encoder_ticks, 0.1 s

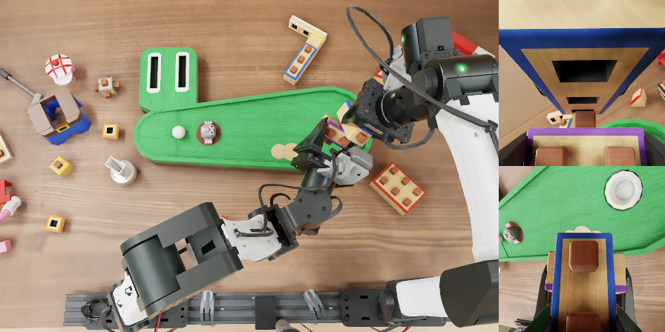R joints 5 92 88 -76 -23 28, 312 -156 218, 14 41 -90, -33 -84 -43, 31. L joints -65 114 49 65 -42 26, 312 -135 173, 93 -38 -1, -35 -83 -43, 64. Camera 32 22 907, 28 1 -96, -1 -100 -1
2106,3091,3053,1183,1788,2368,31,1312,3346,2600,2788,1573,2343,64

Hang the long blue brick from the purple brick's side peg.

2108,3090,3051,1183,1788,2369,19,1312,3346,2603,2793,1574,2345,51
